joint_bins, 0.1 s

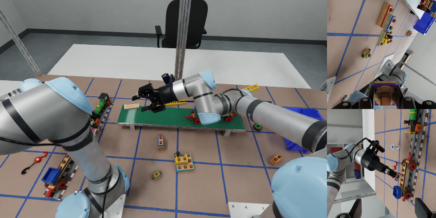R joints 114 -82 108 -151 -31 41, 383 190 374, -8 90 -43, 1 -43 -90, 73. L joints -40 -100 -106 -129 67 48, 342 410 226, -25 -89 -38, 43 -45 78, 31. Camera -110 57 897, 67 3 -74, 6 -100 1

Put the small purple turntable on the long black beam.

128 128 128 128 128 128 210 129 132 123 140 132 130 1
